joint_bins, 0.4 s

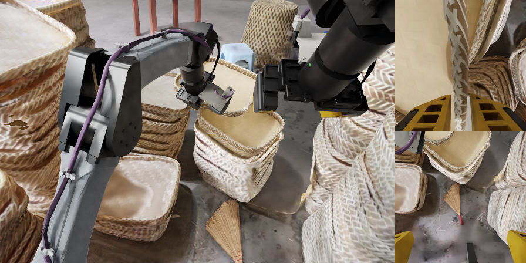R joints 17 78 97 -82 7 14, 278 -146 551, 46 2 -89, 3 -100 0, 93. L joints -20 131 122 -54 -3 98, 524 26 378, 45 -12 -89, -78 44 -45, 16. Camera -58 0 786, 74 3 -67, 8 -100 4

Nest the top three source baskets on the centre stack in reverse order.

128 128 128 128 128 128 255 113 137 122 132 129 130 30
